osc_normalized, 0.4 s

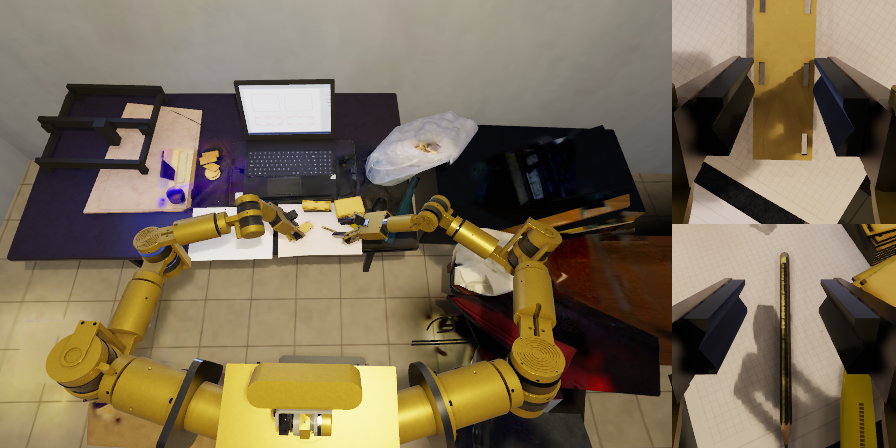R 525 -58 49, 25 65 -72, 93 -36 0, 44. L 521 88 39, 20 -28 -94, -82 -57 -1, 34. Camera -24 -31 1272, 42 -1 -91, 1 -100 2

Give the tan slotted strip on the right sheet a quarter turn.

[0.000, 0.000, 0.000, 0.000, 0.000, 0.000, 0.04, -0.017, 0.000, -0.012, -0.011, 0.004, 0.469, 0.47]
